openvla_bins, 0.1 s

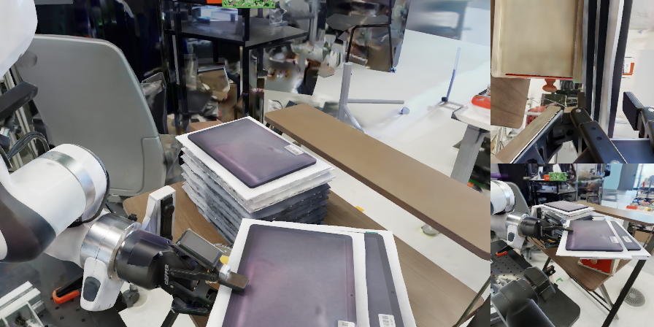R -11 177 553, 93 29 -22, 13 -84 -53, 42. Camera 572, 0 -86 -51

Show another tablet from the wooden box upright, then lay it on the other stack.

128 127 127 128 128 127 75
